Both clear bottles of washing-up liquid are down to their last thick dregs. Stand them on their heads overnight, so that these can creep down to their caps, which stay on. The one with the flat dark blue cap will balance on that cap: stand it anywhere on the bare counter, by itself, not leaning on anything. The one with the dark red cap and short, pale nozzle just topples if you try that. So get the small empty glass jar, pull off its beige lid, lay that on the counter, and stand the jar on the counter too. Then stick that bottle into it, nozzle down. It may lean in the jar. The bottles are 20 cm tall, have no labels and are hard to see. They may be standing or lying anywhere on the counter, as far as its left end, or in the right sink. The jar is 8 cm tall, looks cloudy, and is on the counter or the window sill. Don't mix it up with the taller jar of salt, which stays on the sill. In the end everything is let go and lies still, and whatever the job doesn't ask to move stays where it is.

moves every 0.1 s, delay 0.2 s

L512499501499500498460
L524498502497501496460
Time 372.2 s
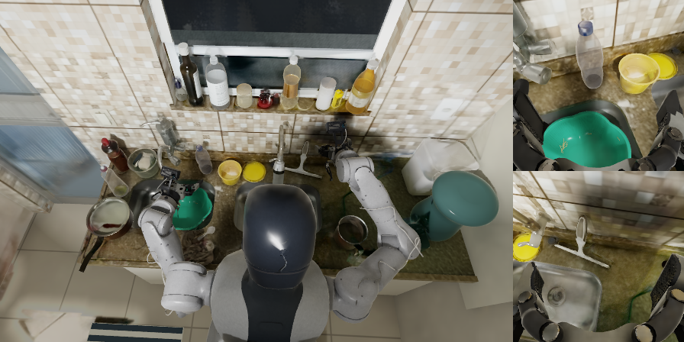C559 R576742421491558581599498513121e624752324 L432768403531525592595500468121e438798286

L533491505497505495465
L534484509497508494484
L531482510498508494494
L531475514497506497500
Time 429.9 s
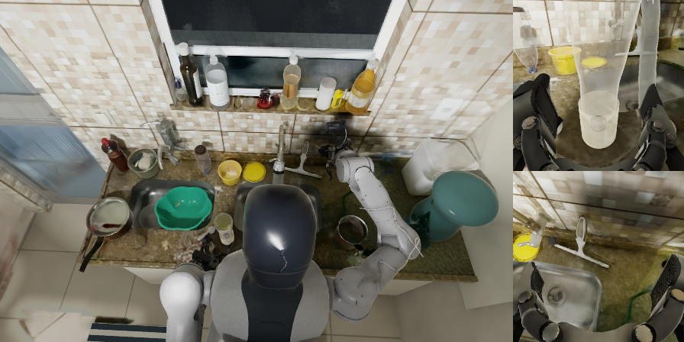C559 R576742421491558581599498513121e624752324 L467795344538478590592499461089e448763223

L497498493
L497499493
L497498493
L497499495
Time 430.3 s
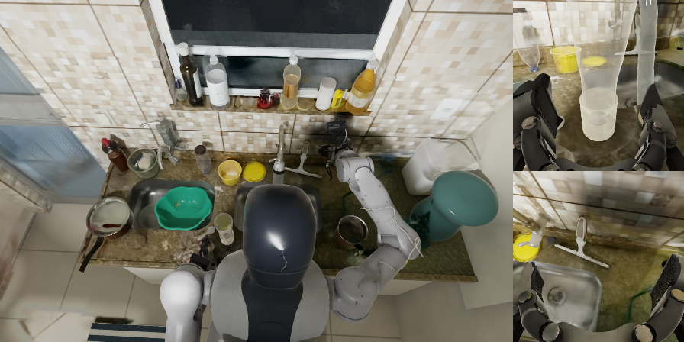C559 R576742421491558581599498513121e624752324 L466794341538478590592499461089e448760221

L498499498
hold
hold
hold
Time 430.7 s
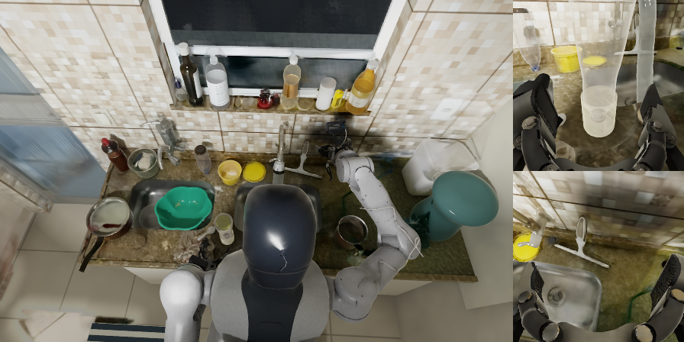C559 R576742421491558581599498513121e624752324 L465794339538478590592499461089e447759221

hold
hold
hold
hold
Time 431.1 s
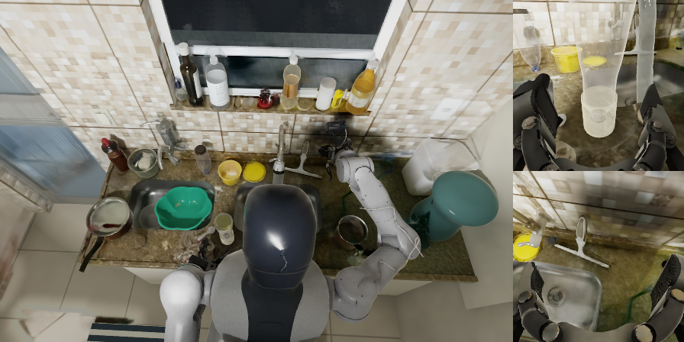C559 R576742421491558581599498513121e624752324 L465793339538478590592499461089e447759221

hold
hold
hold
hold
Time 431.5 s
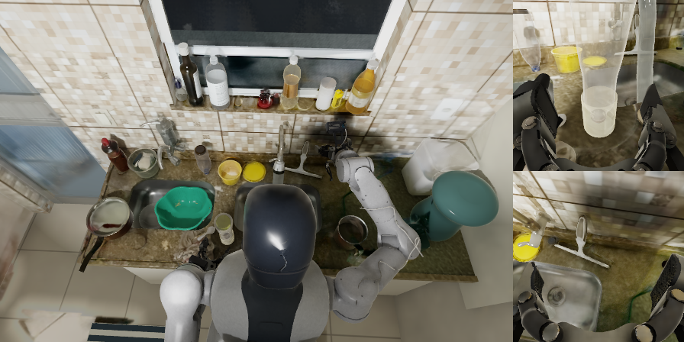C559 R576742421491558581599498513121e624752324 L465793339538478590592499461089e447759221

hold
hold
hold
hold
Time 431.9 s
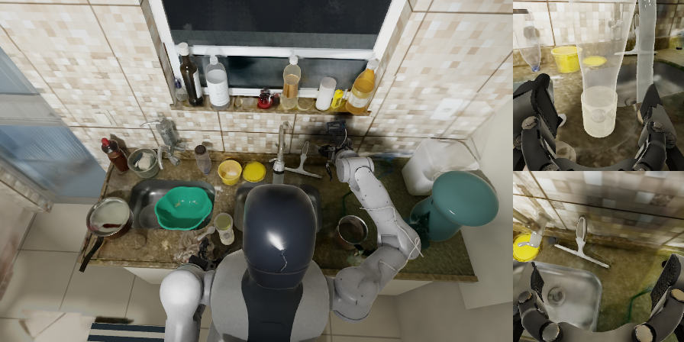C559 R576742421491558581599498513121e624752324 L465793339538478590592499461089e447759221

done
